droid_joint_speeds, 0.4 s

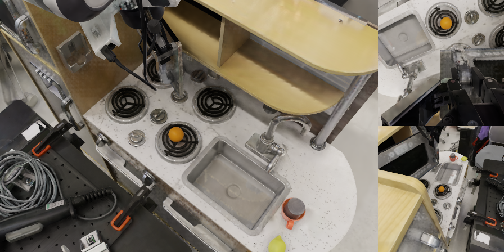R joints 8 3 -7 -135 -10 147 29, 551 -1 368, 16 -7 -98, 34 94 -1, 24. Camera 239 -364 913, 37 34 -87, 68 -74 0

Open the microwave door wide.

[0.06, -0.24, 0.14, -0.25, -0.21, -0.12, 0.85, 1.00]
